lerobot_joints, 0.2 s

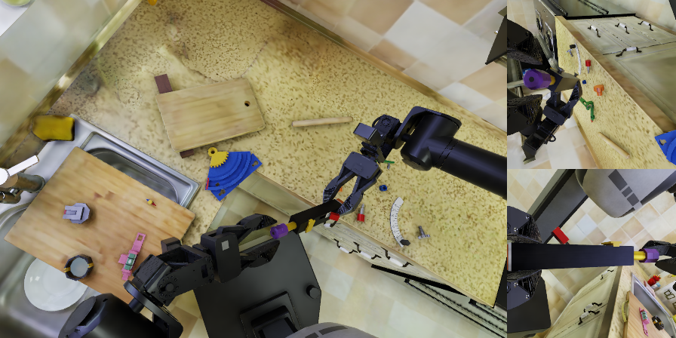R joints -76 -66 106 -87 -62 4 89, 277 -215 138, -54 77 -33, 75 27 -60, 32. L joints -59 66 -71 -136 -137 -18 34, 293 -29 237, -6 -88 -48, 95 -20 23, 40. Camera 363 79 799, 13 -20 -97, -36 -92 14
{"right_j1.pos": -76.2, "right_j2.pos": -65.9, "right_j3.pos": 105.8, "right_j4.pos": -87.4, "right_j5.pos": -61.5, "right_j6.pos": 4.3, "right_j7.pos": 88.6, "right_grip.pos": 35, "left_j1.pos": -58.5, "left_j2.pos": 66.4, "left_j3.pos": -71.0, "left_j4.pos": -135.8, "left_j5.pos": -136.8, "left_j6.pos": -17.5, "left_j7.pos": 34.0, "left_grip.pos": 43}

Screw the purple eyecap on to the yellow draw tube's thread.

{"right_j1.pos": -76.2, "right_j2.pos": -65.9, "right_j3.pos": 105.8, "right_j4.pos": -87.4, "right_j5.pos": -61.5, "right_j6.pos": 4.3, "right_j7.pos": 88.6, "right_grip.pos": 0, "left_j1.pos": -59.4, "left_j2.pos": 65.8, "left_j3.pos": -69.1, "left_j4.pos": -136.1, "left_j5.pos": -123.8, "left_j6.pos": -25.8, "left_j7.pos": 29.8, "left_grip.pos": 45}
